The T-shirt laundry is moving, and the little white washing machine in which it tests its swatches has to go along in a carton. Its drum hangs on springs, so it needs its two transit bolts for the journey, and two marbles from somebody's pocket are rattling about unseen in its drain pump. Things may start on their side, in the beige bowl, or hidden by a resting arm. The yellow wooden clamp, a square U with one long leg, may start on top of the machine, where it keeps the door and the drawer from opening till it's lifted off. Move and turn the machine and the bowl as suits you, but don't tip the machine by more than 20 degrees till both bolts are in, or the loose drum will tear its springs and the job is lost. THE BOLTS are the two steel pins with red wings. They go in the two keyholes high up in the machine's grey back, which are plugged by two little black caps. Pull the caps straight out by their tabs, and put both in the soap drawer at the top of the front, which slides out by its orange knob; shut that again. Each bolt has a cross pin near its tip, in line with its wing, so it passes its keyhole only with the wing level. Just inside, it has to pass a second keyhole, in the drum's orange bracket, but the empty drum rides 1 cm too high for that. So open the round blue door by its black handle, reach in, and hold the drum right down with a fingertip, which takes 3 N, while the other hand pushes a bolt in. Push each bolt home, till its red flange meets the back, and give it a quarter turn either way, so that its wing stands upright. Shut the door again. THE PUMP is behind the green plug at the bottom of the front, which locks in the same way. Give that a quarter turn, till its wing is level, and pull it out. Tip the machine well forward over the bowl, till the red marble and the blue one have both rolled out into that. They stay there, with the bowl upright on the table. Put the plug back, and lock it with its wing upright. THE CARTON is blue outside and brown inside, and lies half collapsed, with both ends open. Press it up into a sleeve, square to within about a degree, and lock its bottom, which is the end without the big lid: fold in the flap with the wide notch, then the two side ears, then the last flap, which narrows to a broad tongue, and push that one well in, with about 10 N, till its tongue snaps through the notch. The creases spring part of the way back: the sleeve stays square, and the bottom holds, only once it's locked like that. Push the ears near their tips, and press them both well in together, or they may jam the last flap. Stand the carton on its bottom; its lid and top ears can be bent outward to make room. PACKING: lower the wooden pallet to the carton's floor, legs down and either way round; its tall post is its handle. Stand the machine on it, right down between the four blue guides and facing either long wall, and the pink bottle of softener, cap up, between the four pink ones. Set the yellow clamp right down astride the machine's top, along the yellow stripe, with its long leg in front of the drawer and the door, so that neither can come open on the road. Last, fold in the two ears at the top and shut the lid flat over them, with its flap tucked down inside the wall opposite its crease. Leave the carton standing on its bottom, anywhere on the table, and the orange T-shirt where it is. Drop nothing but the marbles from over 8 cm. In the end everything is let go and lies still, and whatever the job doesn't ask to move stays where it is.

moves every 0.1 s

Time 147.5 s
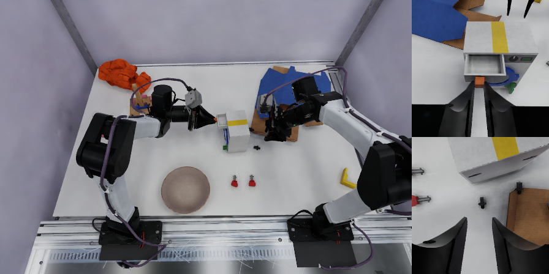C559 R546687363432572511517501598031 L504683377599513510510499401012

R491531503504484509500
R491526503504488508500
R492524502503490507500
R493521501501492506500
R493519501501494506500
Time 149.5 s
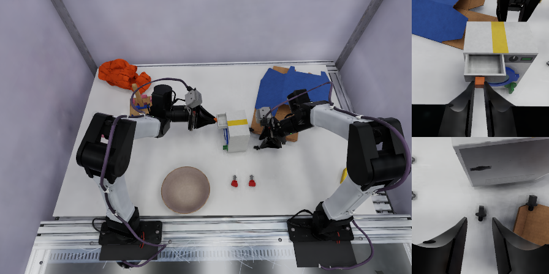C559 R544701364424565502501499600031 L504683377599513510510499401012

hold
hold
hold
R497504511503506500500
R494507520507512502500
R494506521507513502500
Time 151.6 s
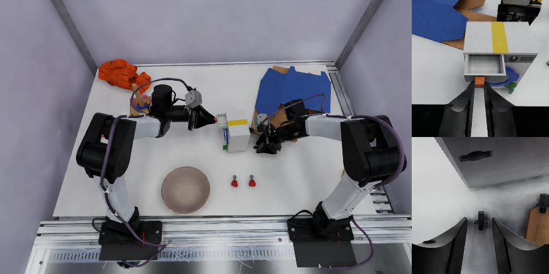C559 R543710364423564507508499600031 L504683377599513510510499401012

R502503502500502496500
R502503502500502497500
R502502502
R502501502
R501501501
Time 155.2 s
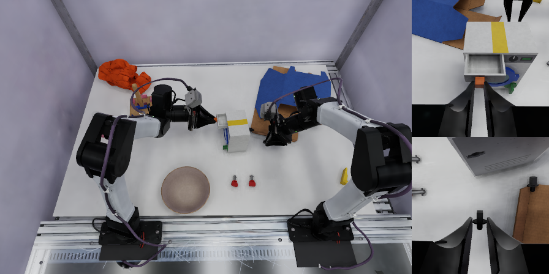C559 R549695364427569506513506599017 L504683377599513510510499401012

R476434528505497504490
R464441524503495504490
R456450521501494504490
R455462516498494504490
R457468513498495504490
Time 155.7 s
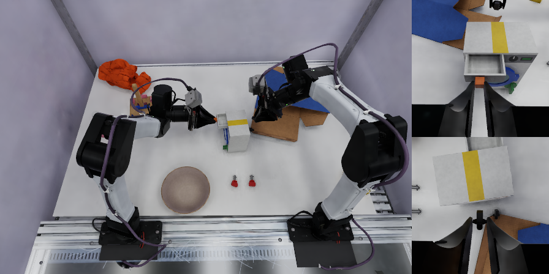C559 R536675375425567504504499600017 L504683377599513510510500401012

R460473511499496503490
R458478509500495503490
R455482509501494503490
R457486509501494503490
R460494507500495503490
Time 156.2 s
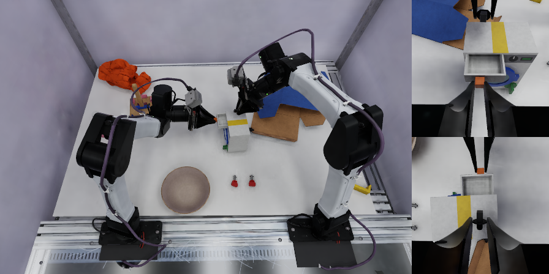C559 R520672379425566497494498600017 L504683377599513510510500401012

R465499504499496502490
R475499502499497502490
R479499505501499503490
R482498508503500505490
R486494509504501505490
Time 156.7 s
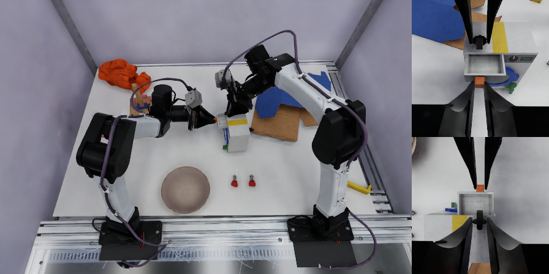C559 R513675379427567492489500599017 L504683377599513510511500401012

R485497508504500505490
R486501506503500505490
R486503504502501505490
R487504503502501504490
R489503501501501504490
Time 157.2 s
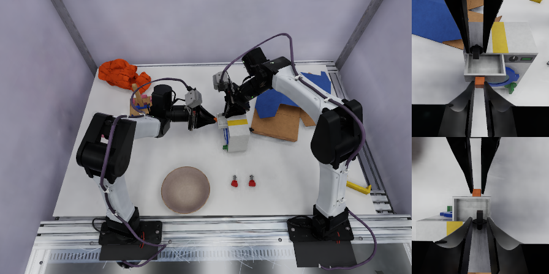C559 R511678380426567493489499599017 L504683377599513510511500401012

R491501501501501504490
R493503498499501503490
R495504497
R496504497
R496504497
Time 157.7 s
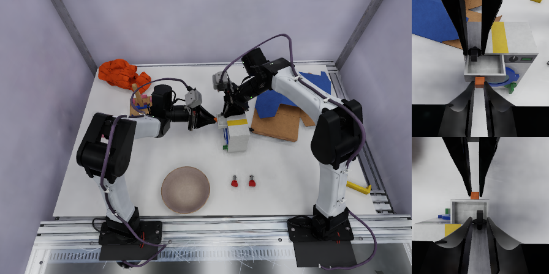C559 R511678380425566493489498599017 L504683377599513510511499401012

R496504497
R496504497
R496504497
R496504497
R497504496
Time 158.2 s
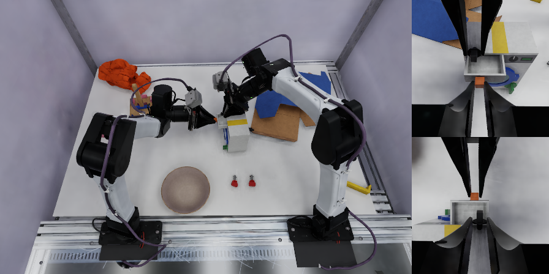C559 R510678380425565494490498599017 L504683377599513510511499401012

R497504496
R497504496
R497504496
R497504496
R497504496
R497504496
R495504495
R493504493497499500490
R491505492496499500490
R489505491496499500490
R490506491496499500490
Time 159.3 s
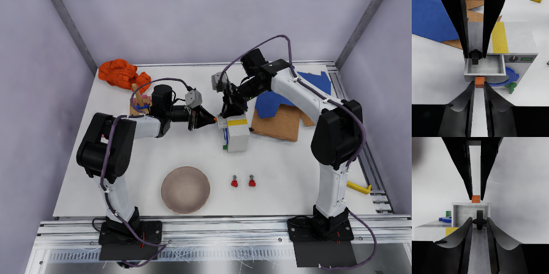C559 R509679379425565493489498599017 L504683377599513510511499401012

R492508493496500500490
R496503496
R498498499
R498498500
R498498500
R498498500
R498498500
R498498500
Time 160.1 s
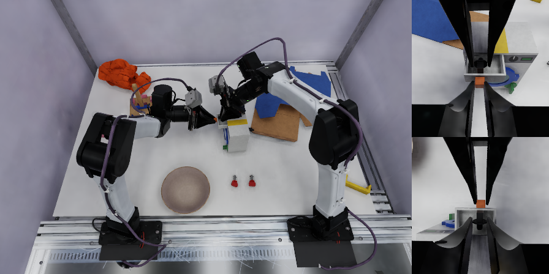C559 R508681378425566491489501599017 L504683377599513510511499401012

R498498500
R498498500
R499498500
R499498500
R499498500
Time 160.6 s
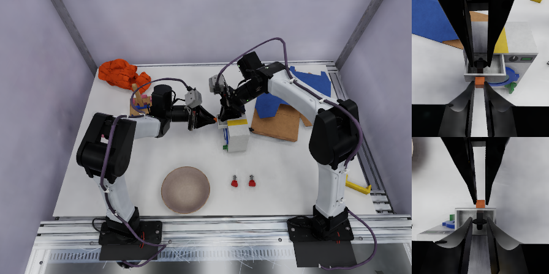C559 R508681378425566491490502599017 L504683377599513510511499401012

R499498500
R500498500
R501498501
R502498501
R502498502
R502498502
R501498501
R501498501
hold
R501498501
hold
hold
R500498500501498500509
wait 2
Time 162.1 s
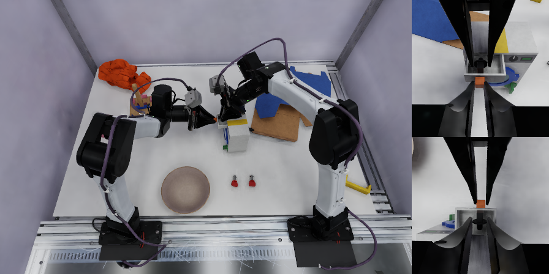C559 R508681378425565490488501599017 L504683377599513510511499401012

hold
R499498500
R499499501500501500514
R499499502500501501505
R499499502
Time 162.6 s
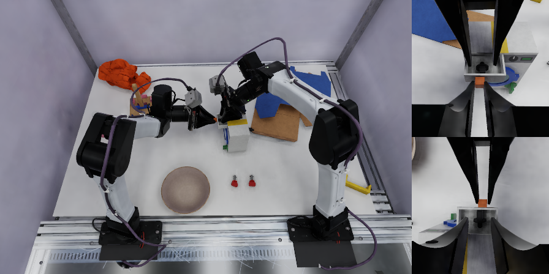C559 R508680377425566490488502599025 L504683377599513510511499401012

R499499502500501501494
R499499502
R499499502
R499499502
R499499502
hold
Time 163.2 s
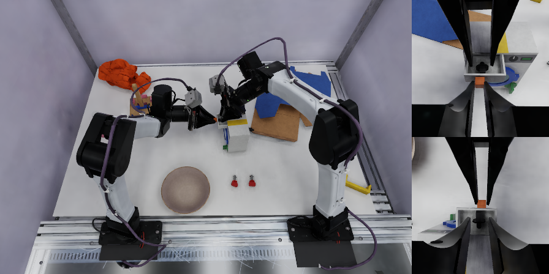C559 R508680378425565490488501599022 L504683377599513510511499401012

R500493501
R502485501
R513476502501502500500
R525471502500503500500
R540477500500505499500
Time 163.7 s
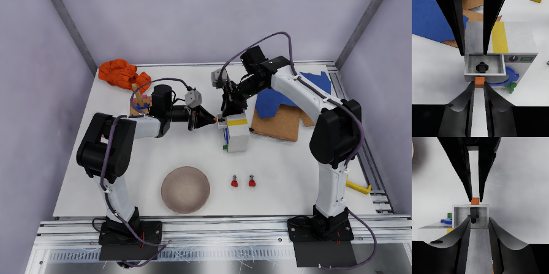C559 R510676381424564493491501600022 L504683377599513510511499401012

R548478499501505499500
R550477497504504500500
R549485493504503500500
R548497491503503500500
R547507491502503499500
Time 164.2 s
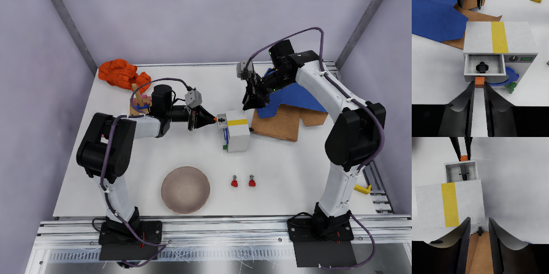C559 R529672384423564502502499600022 L504683377599513510511499401012

R532506491
R528511494503500499500
R525515494505499500500
R530522494505500500500
R523515495505500500500
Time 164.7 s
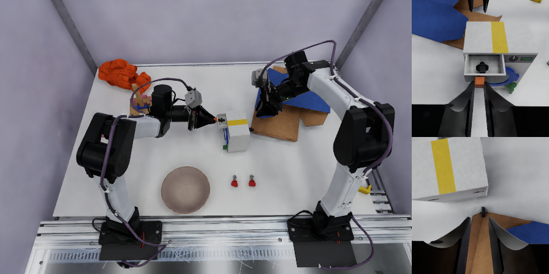C559 R541682383424565504507502600022 L504683377599513510511499401012

R517517500506499500500
R508522500506497500500
R505530498505497500500
R504527497504497500500
R498525499503497500500
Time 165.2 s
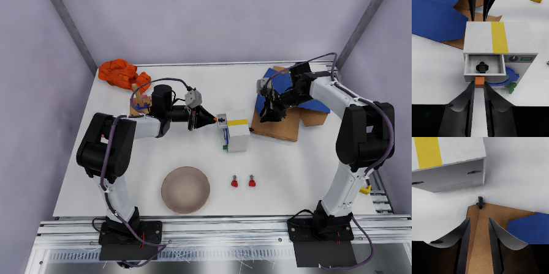C559 R545690384424565507508499600022 L504683377599513510511499401012

R494523500502497500500
R491524499501496499500
R491524496499496499500
R491521494499496499500
R492518493498497499500
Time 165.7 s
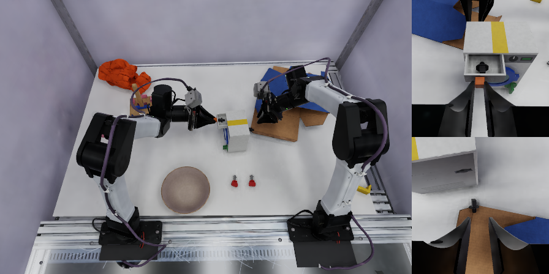C559 R543696386424565507507497600022 L504683377599513510511499401012

R493517492498497499500
R494516492498497499500
R494517491498497499500
R493517490497497499500
R494514490497498499500
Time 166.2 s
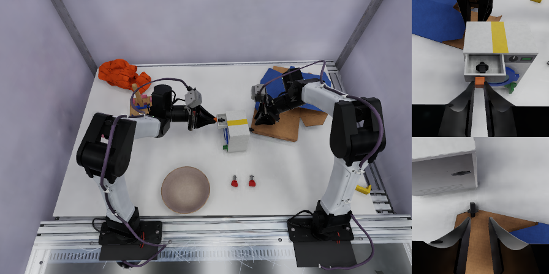C559 R542700387424564506505497600022 L504683377599513510511499401012

R496511490497498499500
R498509490497498499500
R498508490497499499500
R498508490497499499500
R498507490497499499500
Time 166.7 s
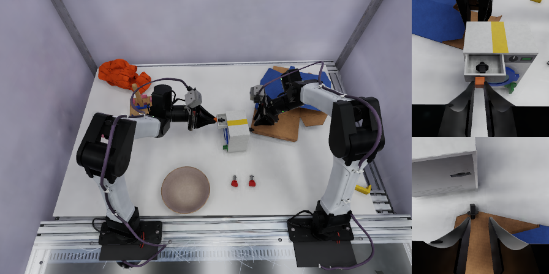C559 R541701387424565506505497600022 L504683377599513510511499401012

R498506490497499499500
R499504493
R500502496
R501501498
hold
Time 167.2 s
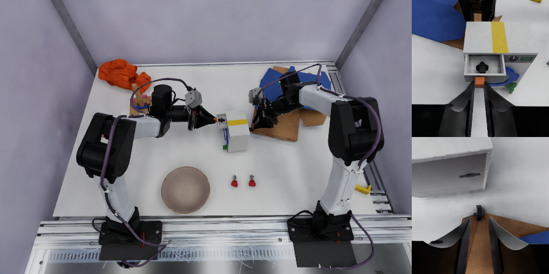C559 R541702385424565504504499600022 L504683377599513510511499401012

hold
R499503505502502499504
R496507511504504499500
R496507511505504499500
R496510509504503498500
R498511506503503497500
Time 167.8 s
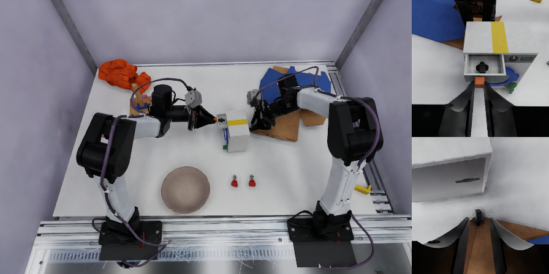C559 R539704385424565506506498600025 L504683377599513510511499401012

R499512505502502497500
R501511504502502497500
R502509504501501497500
R502510502500501497500
R502510501
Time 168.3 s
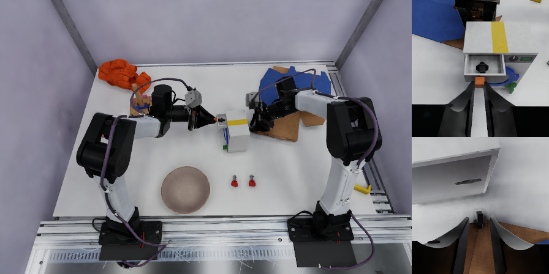C559 R538707384424565506506498600025 L504683377599513510511499401012

R502512500
R502513500
R503512501
R503510502499501497500
R503508502499501497500
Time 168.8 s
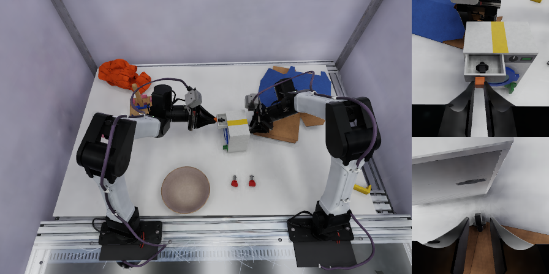C559 R538709384424565506506498600025 L504683377599513510511499401012

R504507502499501497500
R503506503
R503506503
R503505503
R503503503
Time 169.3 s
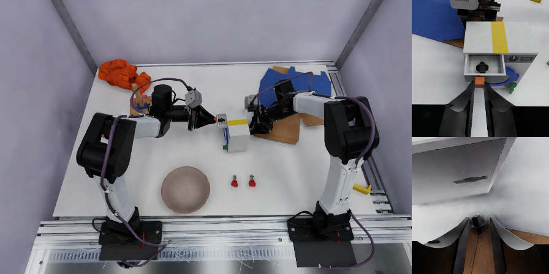C559 R538710383425566505506500600025 L504683377599513510511499401012

R503501504
R502499504
R502499503
R501498502
R500498501
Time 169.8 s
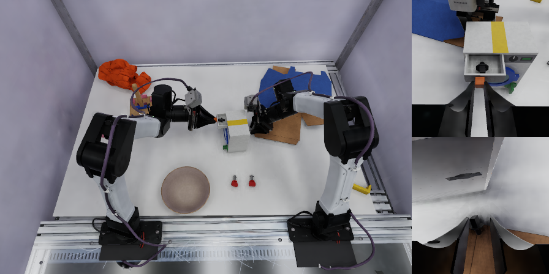C559 R539711384427568506507499600025 L504683377599513510511499401012

R500498501
R499498500
R499498500
R499498500
R499498500
R499498500
R499498500
R499498500
R500498500
R501498500
R501498500
hold
R499498499501500501494
R500498499501500501494
R500498499
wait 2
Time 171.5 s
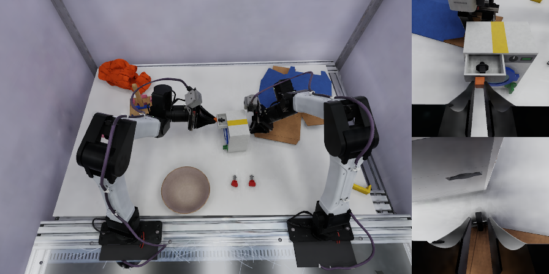C559 R539711384427568506507499600020 L504683377599513510511499401012

hold
hold
hold
R500498500
R500498501
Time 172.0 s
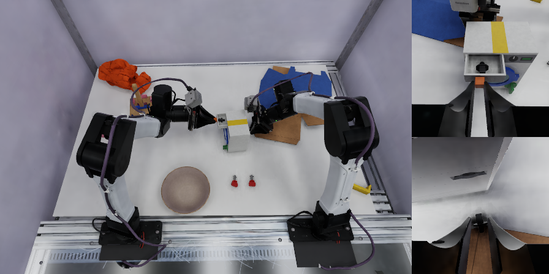C559 R539711383426567505507499600020 L504683377599513510511500401012

R500498501
R500498502501500500493
R500498502501500500493
R500499501500500500495
hold
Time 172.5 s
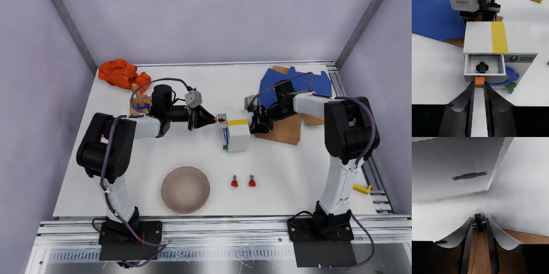C559 R539711384426567506507499600017 L504683377599513510511500401012

hold
hold
R500499501500500500490
hold
hold
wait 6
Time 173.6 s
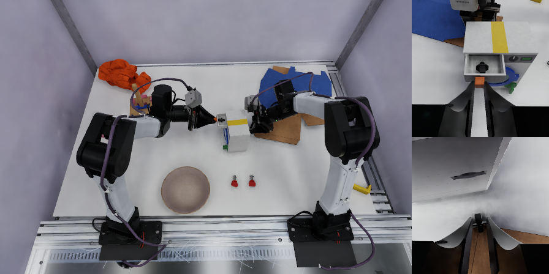C559 R539711384426567506507499600016 L504683377599513510511500401012

hold
hold
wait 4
R503495495497500500490
R506489490495500499490
R506481495498500500490
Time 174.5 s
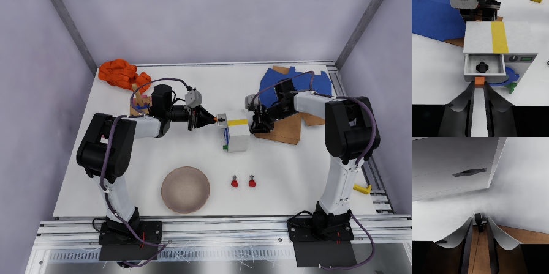C559 R540709383427568504507501600016 L504683377599513510511500401012

R505474502502499501490
R502478504504499501490
R501486503503499501490
R500495498
R499500496
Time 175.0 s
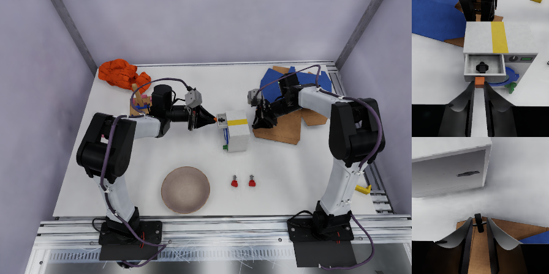C559 R541703385427568506507498600016 L504683377599513510511500401012

R499500497
R499500498
R499500498
R499500498
hold
hold
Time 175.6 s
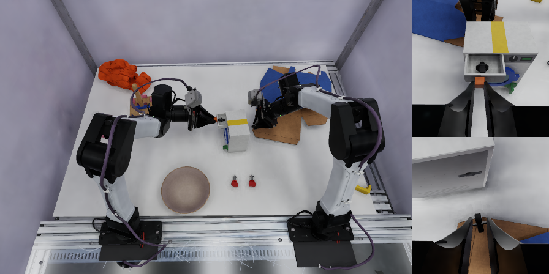C559 R541703384426567506507499600016 L504683377599513510511500401012

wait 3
R511486487496501499490
R521471476492503499490
R520453476494504499490
R514442481497504500490
R495441488499502501490
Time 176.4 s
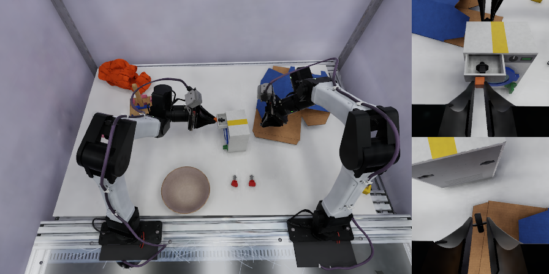C559 R547689379427568508511500599016 L504683377599513510511500401012

R482443492499502502490
R467451493498500503490
R456457492497499503490
R452468492496498502490
R453477492496498501490
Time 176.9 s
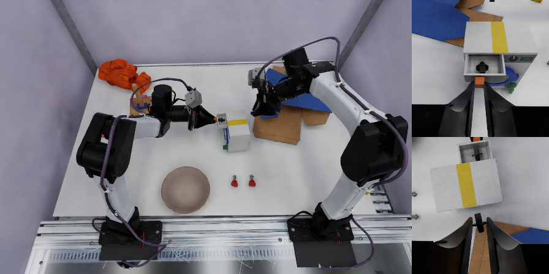C559 R533670377424564507505496600016 L504683377599513510511500401012

R462487493495499500490
R462497497496499499490
R460505502497499499490
R462511506498499498490
R464519509499498497490
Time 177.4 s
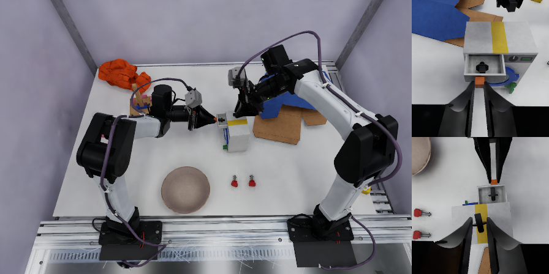C559 R518666371422562499497498600016 L504683377599513510511500401012

R470521512500499496490
R479518514501500496490
R483516514502502497490
R487514515503502498490
R487517515503503498490
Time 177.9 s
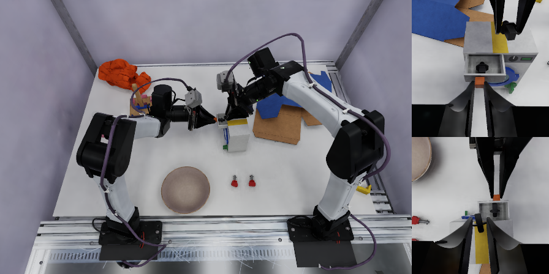C559 R511669371422563496493498600016 L504683377599513511511500401012

R487522513503503498490
R490524512501504497490
R493527509499504496490
R495526508499504496490
R496527507498504496490
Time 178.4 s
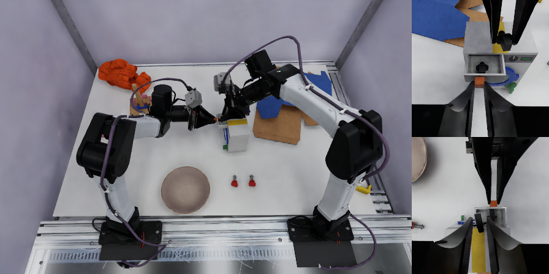C559 R509671372422562497493496600016 L504683377599513511511500401012

R496526506498503496490
R497525506498503495490
R498524506498503495490
R498525506498503495490
R498524506498503495490
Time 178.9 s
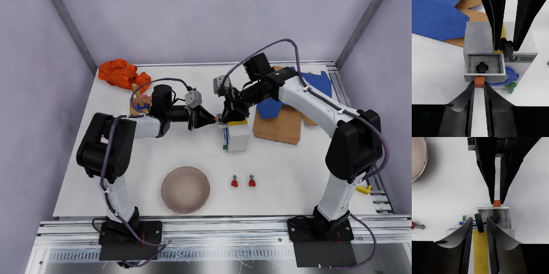C559 R509673371422563496493497600016 L504683377599513511511500401012

R498523507498503496490
R498521508498503496490
R498521507498503496490
R498521507498503496490
R498518506498503496490
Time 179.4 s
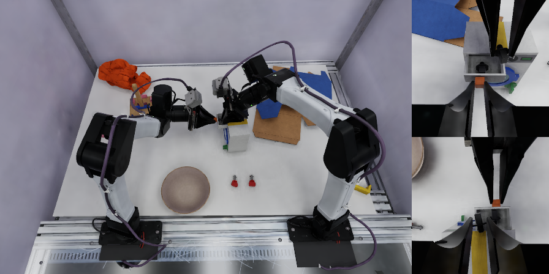C559 R509677372423564496494498600016 L504683377599513511511500401012

R499512504499502497490
R499503503
R500498502
R500497501
R500497500
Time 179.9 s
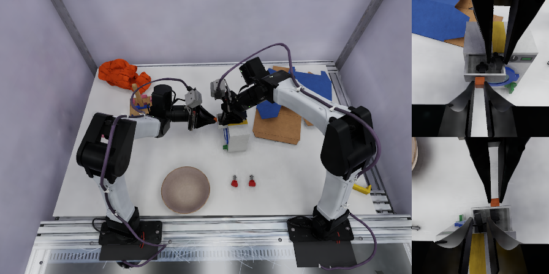C559 R509679373425566497496499600016 L504683377599513511511500401012

R500497500
R500497500
R500497500
R500497500
R500497500
R500497500
R500497500
R499497501
R499497502
R499497503
R498498503
R499500502
R500502501
R500503500
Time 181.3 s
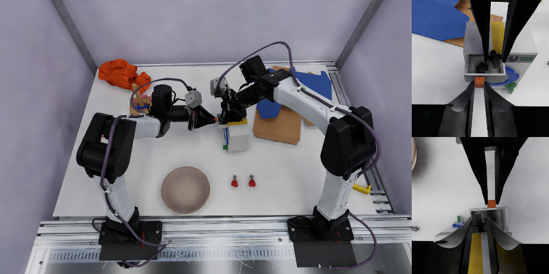C559 R508678374424565498496498600016 L504683377599513510511500401012

R500503500
R500503500
R500503500
R500503500
hold
hold
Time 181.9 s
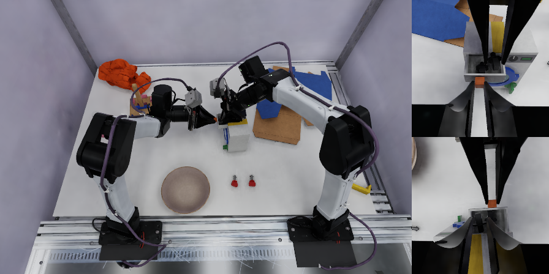C559 R508679374425566497496499600016 L504683377599513510511500401012

hold
hold
R500499500500500501505
hold
hold
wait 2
